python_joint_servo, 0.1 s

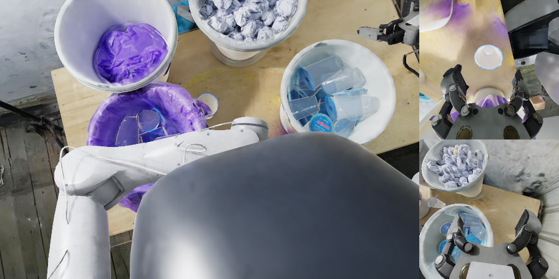R joints -78 -45 123 -106 -22 -26 79, 455 -445 329, 75 32 -58, 38 -93 -2, 121. L joints 23 -88 -3 -99 31 -16 -83, 212 -119 137, -8 -19 -98, -94 34 1, 102. Camera 177 17 957, 15 -4 -99, -24 -97 0
right.servo_j([-1.362, -0.777, 2.148, -1.847, -0.381, -0.459, 1.379])
right.gripper.move(0.121)
left.servo_j([0.401, -1.535, -0.053, -1.730, 0.533, -0.286, -1.447])
left.gripper.move(0.102)

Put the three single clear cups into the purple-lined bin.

left.servo_j([0.406, -1.540, -0.042, -1.716, 0.545, -0.288, -1.430])
